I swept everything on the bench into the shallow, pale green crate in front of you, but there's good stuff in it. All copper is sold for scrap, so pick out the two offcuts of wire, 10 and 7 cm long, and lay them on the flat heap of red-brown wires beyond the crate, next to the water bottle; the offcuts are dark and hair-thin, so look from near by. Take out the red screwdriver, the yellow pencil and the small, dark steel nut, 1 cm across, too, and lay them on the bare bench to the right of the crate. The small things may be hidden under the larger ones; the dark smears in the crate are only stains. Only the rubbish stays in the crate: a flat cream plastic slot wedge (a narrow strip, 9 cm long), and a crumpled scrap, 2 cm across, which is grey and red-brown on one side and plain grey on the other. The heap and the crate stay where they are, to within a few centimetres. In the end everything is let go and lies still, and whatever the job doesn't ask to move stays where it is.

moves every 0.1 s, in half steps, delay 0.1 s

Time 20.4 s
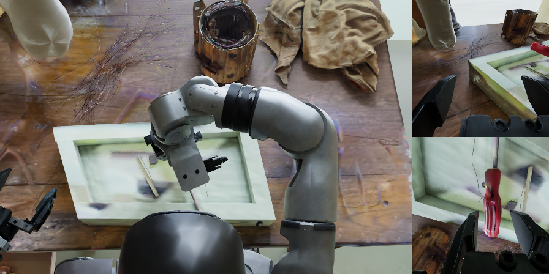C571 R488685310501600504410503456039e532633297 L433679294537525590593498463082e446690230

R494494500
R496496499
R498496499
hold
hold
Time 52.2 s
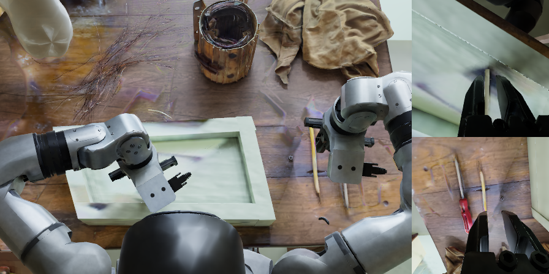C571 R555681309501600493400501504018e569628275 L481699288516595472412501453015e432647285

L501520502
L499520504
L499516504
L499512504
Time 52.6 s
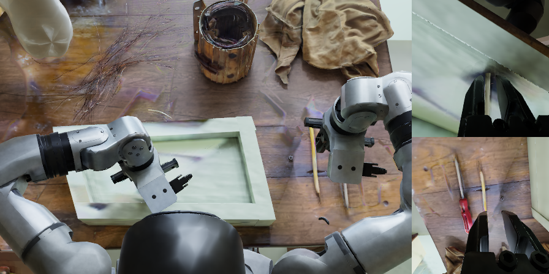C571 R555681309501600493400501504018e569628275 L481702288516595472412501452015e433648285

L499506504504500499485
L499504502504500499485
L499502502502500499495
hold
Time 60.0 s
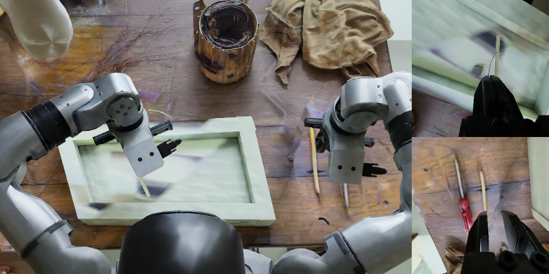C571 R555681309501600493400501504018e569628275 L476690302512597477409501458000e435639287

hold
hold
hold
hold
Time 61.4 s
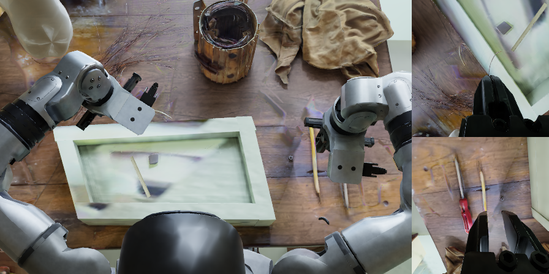C571 R555681309501600493400501504018e569628275 L467686325525597509459518411000e432637283

L449506585517420493500
L451506584517420495500
L451506584517420495500
L453512584517424493500
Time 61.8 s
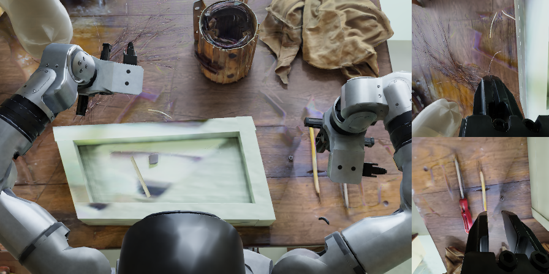C571 R555681309501600493400501504018e569628275 L462687338520594527497528404000e434639285

L450522581517426493500
L454546571515434496500
L456566564515442496500
L464576550512458497500
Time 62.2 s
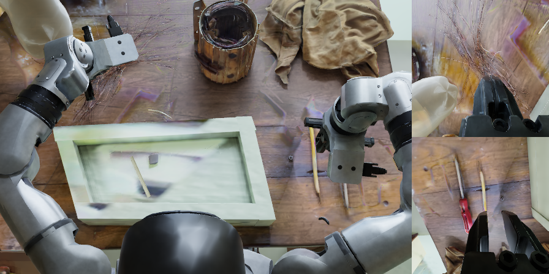C571 R555681309501600493400501504018e569628275 L456695351510591541535535413000e440645290

L470574540510470499500
L479562527506482500500
L485552521506486500500
L487538512504492501500
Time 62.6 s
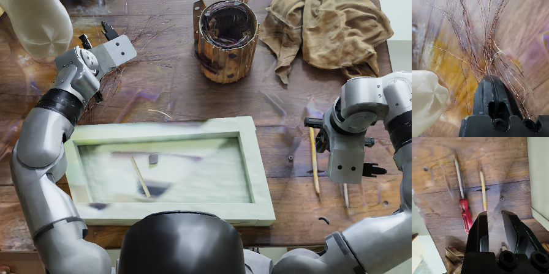C571 R555681309501600493400501504018e569628275 L453709357505589545548538421000e446654293

L490532507
L492518502
L494508502
L494502500
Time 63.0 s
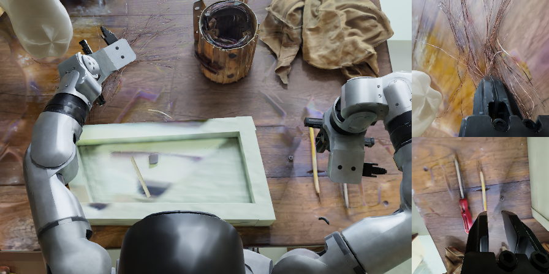C571 R555681309501600493400501504018e569628275 L452712358505588546549538422000e448656294

L494502500
L496502499
L496502499
L498502499
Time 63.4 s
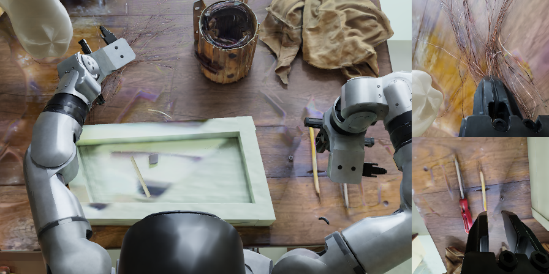C571 R555681309501600493400501504018e569628275 L452712358505588547549538422000e448656294

L497502497
L499502498
hold
L496502499
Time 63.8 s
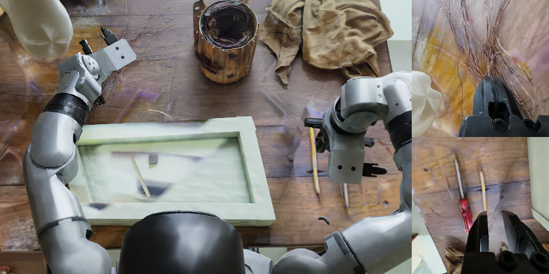C571 R555681309501600493400501504018e569628275 L452712358505589546548538421000e448656294

hold
hold
hold
hold
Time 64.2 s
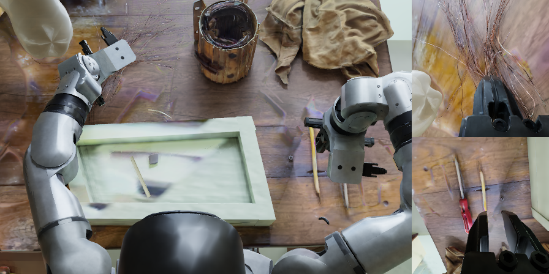C571 R555681309501600493400501504018e569628275 L452712358504589546549539421000e448656294

hold
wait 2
L500500500500500500520
L500500500500500500520
L500500500500500500514
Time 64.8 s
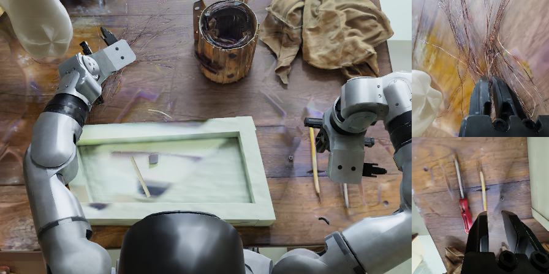C571 R555681309501600493400501504018e569628275 L452712358504589546549539422018e448656294

hold
hold
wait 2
L500482500
L500466500
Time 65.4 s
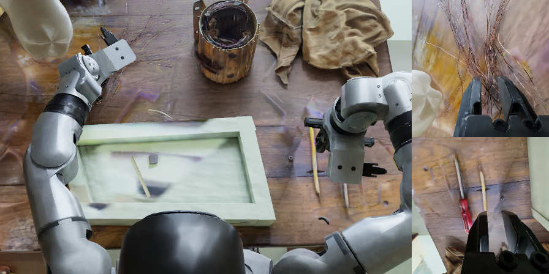C571 R555681309501600493400501504018e569628275 L451711357504589546549539422019e446654293

L501432496
L502408491
L498406463
L500418440
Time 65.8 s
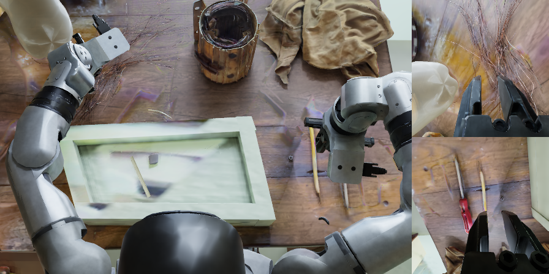C571 R555681309501600493400501504018e569628275 L449697356502588548548541422019e441648291

L503440429
L513452436
L514468453
L512472468
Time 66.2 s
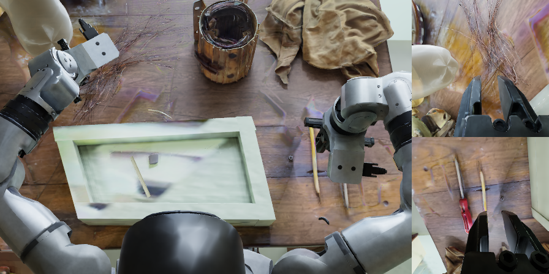C571 R555681309501600493400501504018e569628275 L447689345501589546549539422019e433641285

L513482486
L509486495
L509490502
L507490502
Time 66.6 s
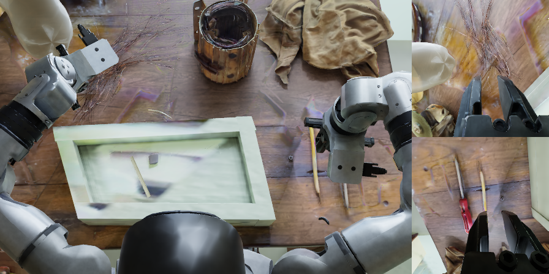C571 R555681309501600493400501504018e569628275 L448688342502589545548539421019e431640283

L507490504
L507490504
L507494502
L504496501
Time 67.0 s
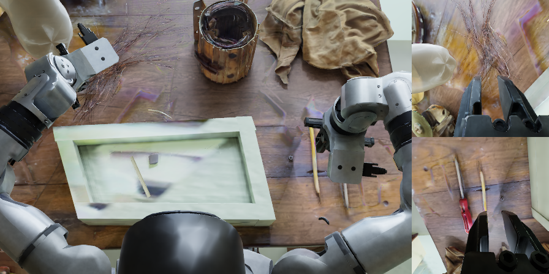C571 R555681309501600493400501504018e569628275 L449687343503589546548539422019e431640283

hold
hold
hold
hold
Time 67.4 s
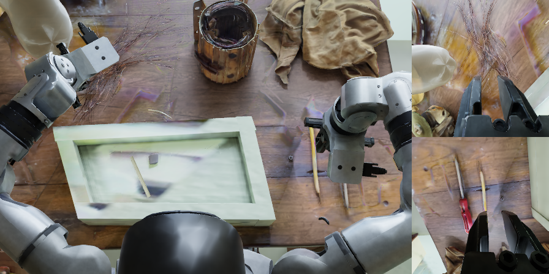C571 R555681309501600493400501504018e569628275 L449687343504589546548539422019e431640283

hold
hold
hold
hold
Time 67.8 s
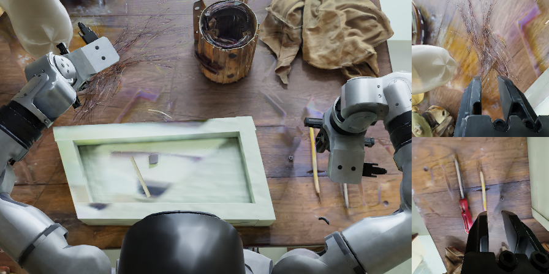C571 R555681309501600493400501504018e569628275 L449687343504589546548539422019e431640283

hold
hold
hold
hold
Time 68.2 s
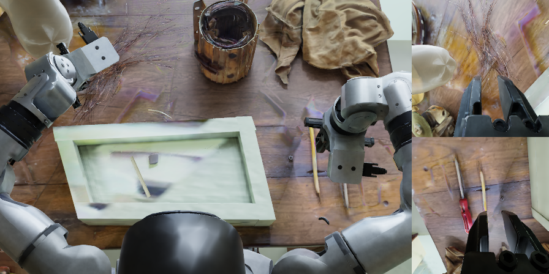C571 R555681309501600493400501504018e569628275 L449687343504589546548539422019e431640283

hold
hold
hold
hold
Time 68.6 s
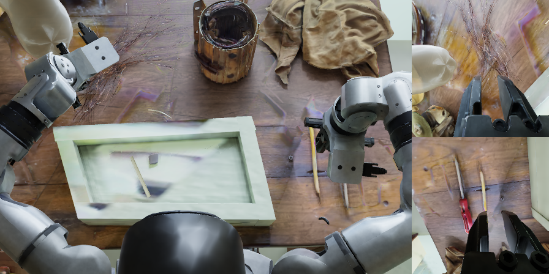C571 R555681309501600493400501504018e569628275 L449687343504589546548539422019e431640283

done
